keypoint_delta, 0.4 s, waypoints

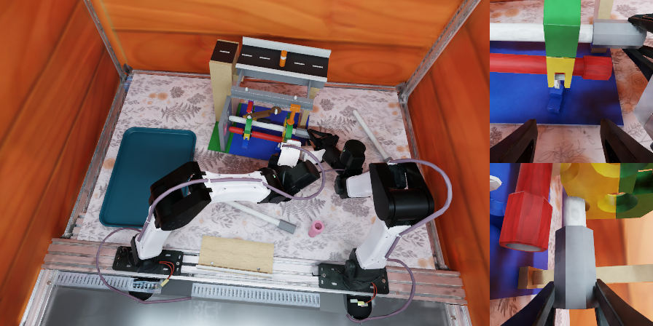R 231 834 551, -53 18 83, 6 -97 25, 28. L 142 829 460, 15 52 84, 98 2 -18, 49. Camera 940, 1 88 47, 100 -2 0

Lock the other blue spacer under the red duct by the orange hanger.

R497502504501473506498527492 L500500500504500499495500501
